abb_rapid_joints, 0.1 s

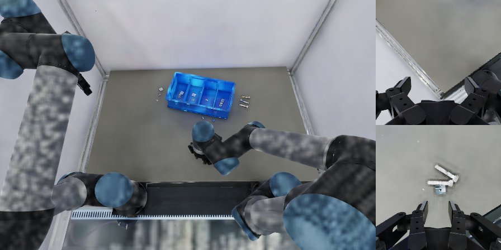R joints -144 -96 146 -140 -90 73, 169 -17 54, 0 0 -100, -60 -80 0, 35. L joints -185 -115 101 -76 -91 35, 314 409 415, 1 -2 -100, -64 -77 1, 85. Camera -150 12 967, 48 3 -88, 0 -100 -4
T_ROB_R: MoveAbsJ [-144.0,-96.2,146.4,-140.1,-90.0,73.1], vmax, fine, tool0;
T_ROB_R: g_MoveTo 34.8;
T_ROB_L: MoveAbsJ [-184.9,-114.7,100.8,-76.3,-90.9,35.0], vmax, fine, tool0;
T_ROB_L: g_MoveTo 84.9;

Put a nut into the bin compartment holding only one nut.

T_ROB_R: MoveAbsJ [-143.6,-96.1,147.3,-141.3,-89.8,73.9], vmax, fine, tool0;
T_ROB_R: g_MoveTo 34.7;
